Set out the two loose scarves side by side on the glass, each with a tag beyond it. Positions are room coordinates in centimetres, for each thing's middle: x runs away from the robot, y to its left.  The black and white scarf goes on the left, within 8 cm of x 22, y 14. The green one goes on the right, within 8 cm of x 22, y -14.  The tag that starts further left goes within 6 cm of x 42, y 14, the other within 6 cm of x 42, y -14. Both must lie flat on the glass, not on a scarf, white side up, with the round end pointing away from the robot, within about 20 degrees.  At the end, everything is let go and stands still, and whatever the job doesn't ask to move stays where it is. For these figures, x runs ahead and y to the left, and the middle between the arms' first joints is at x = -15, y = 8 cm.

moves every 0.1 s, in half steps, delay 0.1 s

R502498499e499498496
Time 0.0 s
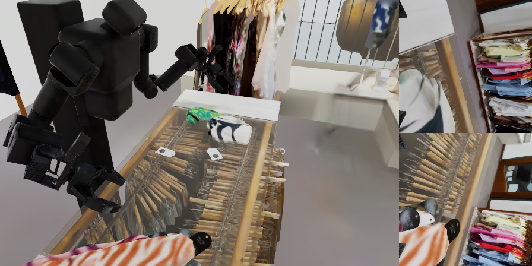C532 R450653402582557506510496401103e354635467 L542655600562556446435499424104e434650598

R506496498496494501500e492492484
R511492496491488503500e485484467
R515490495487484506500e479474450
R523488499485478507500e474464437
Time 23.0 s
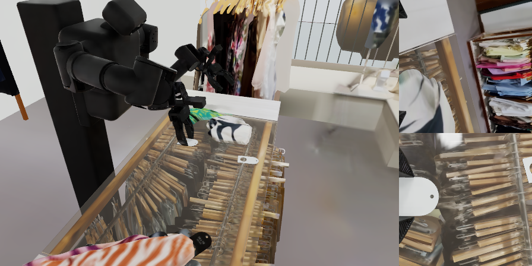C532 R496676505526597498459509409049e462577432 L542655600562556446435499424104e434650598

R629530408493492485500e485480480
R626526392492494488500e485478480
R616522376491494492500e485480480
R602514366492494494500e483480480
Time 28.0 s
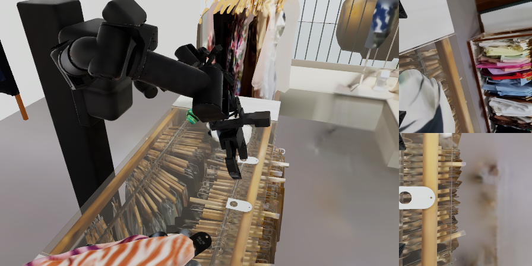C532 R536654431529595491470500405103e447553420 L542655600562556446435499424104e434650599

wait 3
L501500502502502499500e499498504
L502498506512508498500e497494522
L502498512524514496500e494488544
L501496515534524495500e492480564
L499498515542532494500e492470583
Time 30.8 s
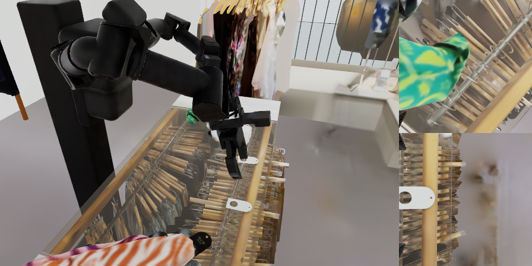C532 R536654431529595491470500405103e447553420 L501677589482598491459501591104e458588652

hold
L492520515
L486540528503500501500
L486550520
L491548505
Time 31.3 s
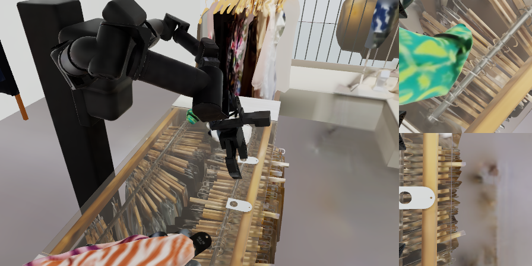C532 R536654431529595491470500405103e447553420 L500683592481598491458500591104e459587652

L495548504
L496550508
L494530513505502503460
L491508516505502503460
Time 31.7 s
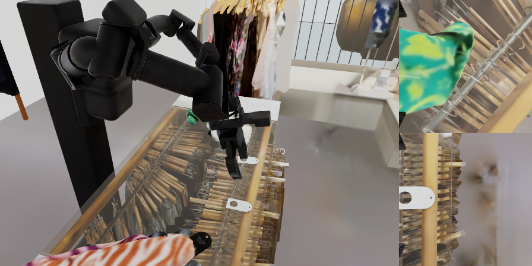C532 R536654431529595491470500405103e447553420 L501690591482598490459502591104e464583651

L492498513503500503460
L494494508503498501460
L501488502500498500460
L498490501500498500460
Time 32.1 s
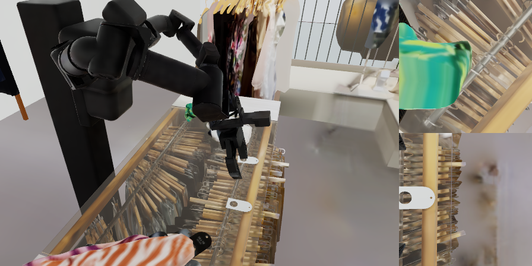C532 R536654431529595491470500405103e447553420 L500688593481598492459499591075e463584651

L498492501500500500460
L499492498500500500460
L501458497500500500460
L501424497498500501460
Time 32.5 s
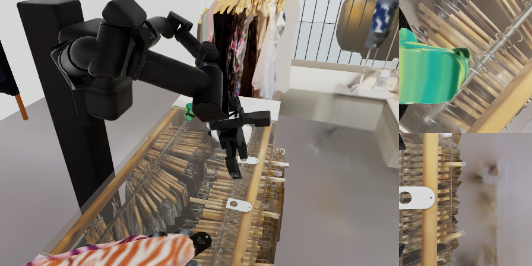C532 R536654431529595491470500405103e447553420 L499685594479598495459496591066e459587652

L509408489494498496460
L509408490496498495460
L506408492497500497460
L507408496497500497460
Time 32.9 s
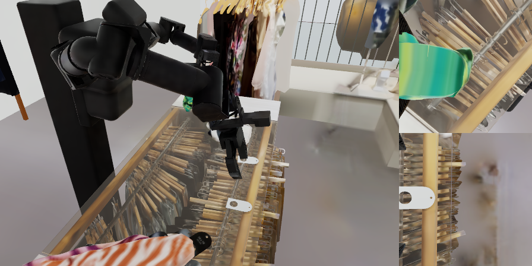C532 R536654431529595491470500405103e447553420 L499668593479598493459498591062e452593653

L507408496
L507408496e499478504
L507446496e504476505
L501486502
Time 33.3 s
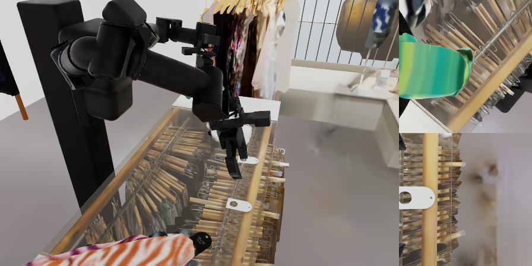C532 R536654431529595491470500405103e447553420 L500650593481598491458500591062e450592654

L496502501
hold
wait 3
L501498497e506496500
L510496492500498500490e515486499
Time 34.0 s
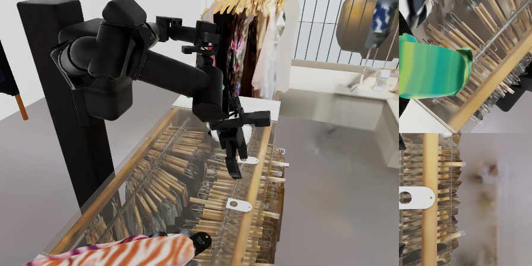C532 R536654431529595491470500405103e447553420 L500650593481598492459500591061e452590654

L520494483500496500490e527474497
L530494475501494502490e542462494
L538492462501494502490e555454488
L548492448498494501490e569448479
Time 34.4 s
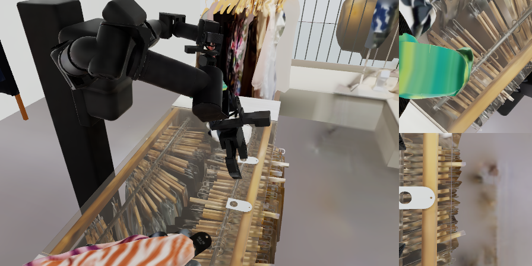C532 R536654431529595491470500405103e447553420 L504649588481598490455500590061e457585653

L555494431497494499490e578444469
L555502414498494501490e591448456
L553510389496496499490e598452441
L552514368493496498490e602460427
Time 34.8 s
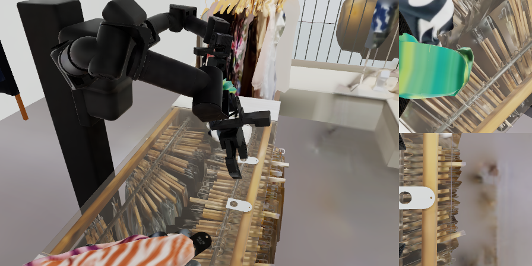C532 R536654431529595491470500405103e447553420 L517648569483597485450504586061e475574644

L541520347489498499490e603474412
L526530327487500500490e600488396
L509536309486498503490e595504383
L486540296482500504490e586518374
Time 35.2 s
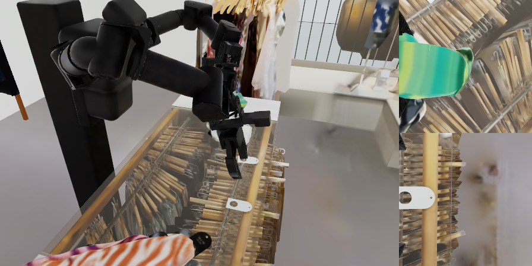C532 R536654431529595491470500405103e447553420 L524652534484595474446513583061e494571625

L463544291481500506490e571530368
L443544294480498509490e558542366
L423538298480498509490e542550368
L408532310480498511490e526556371
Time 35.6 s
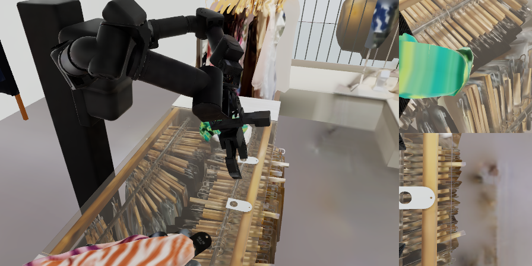C532 R536654431529595491470500405103e447553420 L516659493482590460443524579061e506577600

L395526322482498515490e513556377
L394520344484498514490e502554387
L397512366486496513490e492550401
L403506387487496513490e487544418
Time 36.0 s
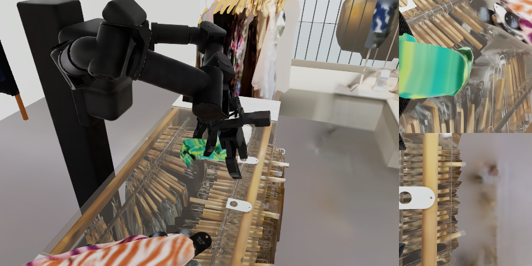C532 R536654431529595491470500405103e447553420 L496663461476582449438528574061e508587578

L419502411491498511490e486536433
L439500438494498508490e488526451
L466500463496498506490e491516473
L485500486e497506491
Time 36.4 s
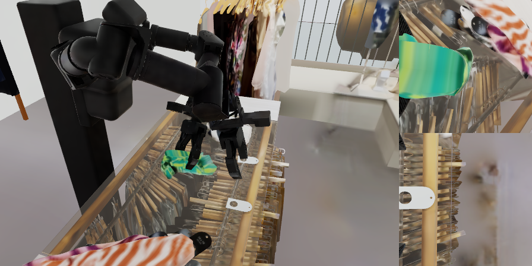C532 R536654431529595491470500405103e447553420 L484663448472578445436527572061e506592567

L501500496
hold
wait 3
L502522499
L502544499
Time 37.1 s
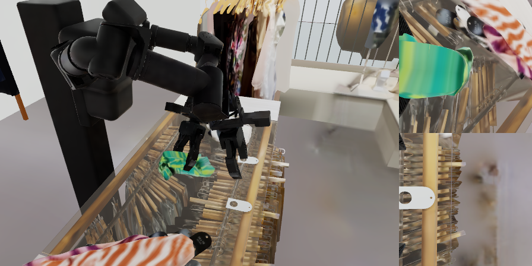C532 R536654431529595491470500405103e447553420 L484664446472577444436528571061e505594566

L499560503
L498560501
L498558501
L498560501500498500490
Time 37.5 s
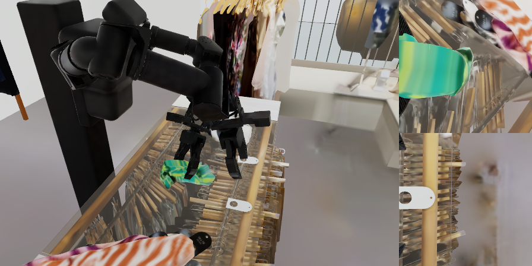C532 R536654431529595491470500405103e447553420 L484675446472578444435528571061e504599565

L499546503500498500539
L497532503502500499539
L498514501500500500534
L498506501500500500518e494514502
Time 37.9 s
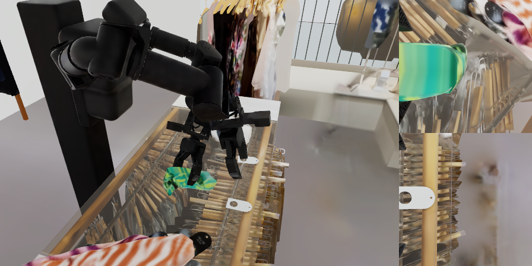C532 R536654431529595491470500405103e447553420 L484681446472578443435528571094e503602565

L501482502500500500508e500502506
L499458503
L503442501
L506436500
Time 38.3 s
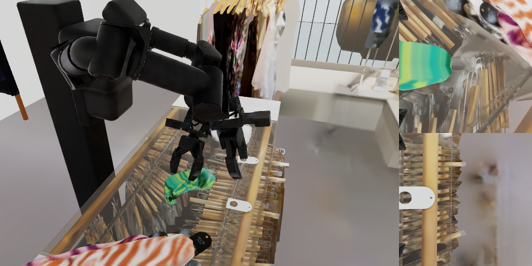C532 R536654431529595491470500405103e447553420 L483675447472578444435528571101e503601565

L506436500
L506436500
L507460502
L507484502
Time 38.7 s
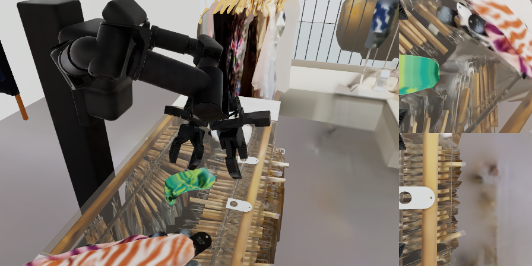C532 R536654431529595491470500405103e447553420 L483664446472577443435529571101e505596566

L506500504
L503500503
L503500503
hold
hold
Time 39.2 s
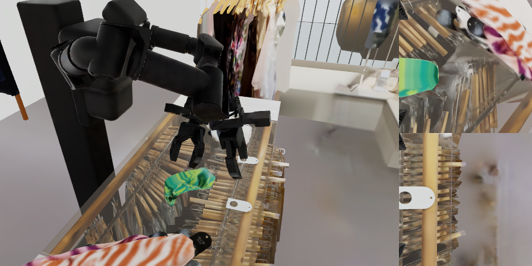C532 R536654431529595491470500405103e447553420 L484664447472578443435528571101e506594568

hold
L520512521505498496500e503492509
L569542580519496487500e512470536
L637572660537490477500e521444573
L690576737549482471500e520420609
L629538661532486481500e511444575
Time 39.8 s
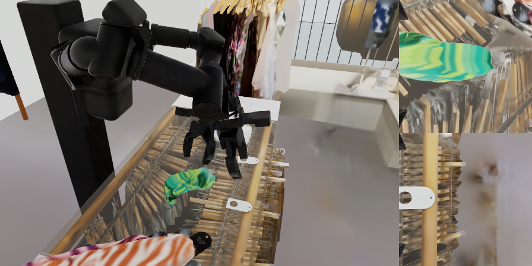C532 R536654431529595491470500405103e447553420 L501674469482589458435522573101e508588576

L629522688532482483500e500440587
L635520767543478483500e489424618
L611512703532478487500e489446591
L576494687525476494500e478452586
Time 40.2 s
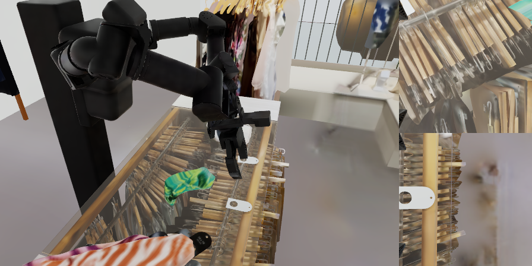C532 R536654431529595491470500405103e447553420 L527681513497598482427511568101e507575596

L552492715529474499500e466452598
L550492722527468497500e459458603
L518490629513482500500e469474565
L504492549504494501500e486488528
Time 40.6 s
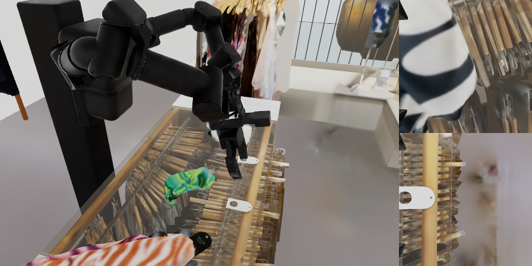C532 R536654431529595491470500405103e447553420 L536680551500600499417500556101e502568612

L503496509
hold
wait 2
L502520499
L502540499
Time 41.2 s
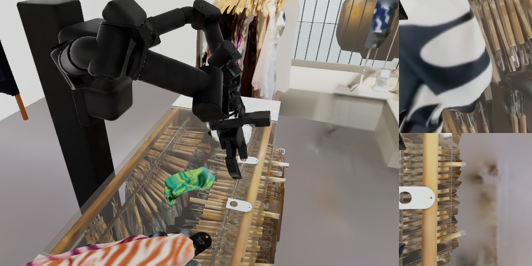C532 R536654431529595491470500405103e447553420 L537680555500600500416500554101e501568614

L498552501
L496552499
L471532482
L445516468
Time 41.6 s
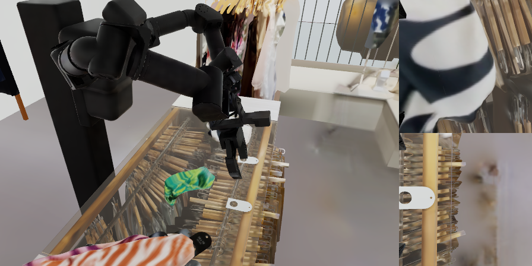C532 R536654431529595491470500405103e447553420 L537687554501600500415501553103e502571612

L430510461
L432508455
L435506450
L438506449
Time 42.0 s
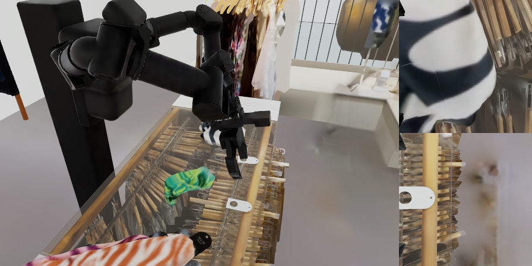C532 R536654431529595491470500405103e447553420 L525688546501600500415501553105e504572607

L444506447
L446506440
L448506440
L455508437
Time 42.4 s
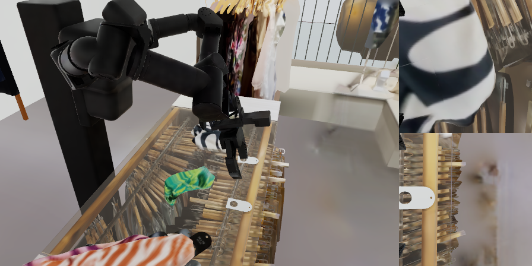C532 R536654431529595491470500405103e447553420 L516688535501600500415500553105e507574599

L459508434
L463506434
L466506431
L471506427
